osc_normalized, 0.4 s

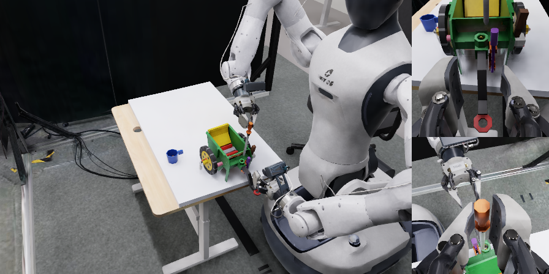R 366 -61 292, 24 90 -37, 97 -24 4, 14. L 364 27 135, 10 -99 -2, -100 -10 0, 38. Camera 880 695 971, -32 -71 -63, -91 41 0

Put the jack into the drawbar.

[0.016, 0.016, -0.049, 0.024, -0.005, -0.011, 1.00, 0.000, 0.000, 0.000, 0.000, 0.000, 0.000, 0.41]
